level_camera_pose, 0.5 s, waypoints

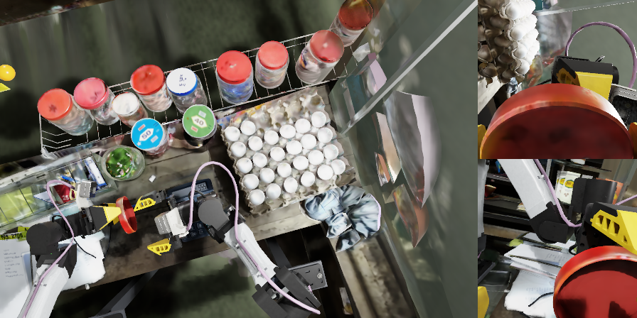R -226 968 -123, -94 -6 -33, -32 -14 94, 94. L -292 992 -84, 95 0 31, -1 -100 1, 90. Camera 1235, 0 100 5, 100 0 0
R443742219406494467468486594094 L427748229595500531499400501090

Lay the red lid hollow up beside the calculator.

R444749219405501468468501595094 L428749231594500533499400502049
